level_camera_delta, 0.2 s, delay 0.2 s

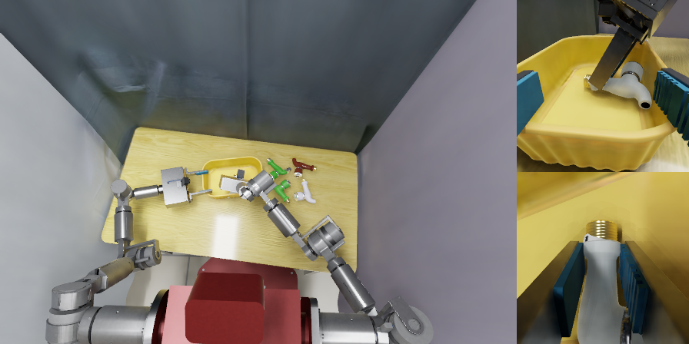R -83 1097 423, -19 86 48, 96 27 -11, 23. L -192 1051 402, 96 13 24, 25 0 -97, 74. Camera 1124, 1 92 39, 100 -1 0

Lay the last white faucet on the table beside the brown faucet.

R503488500500500500477 L499505499501501504500
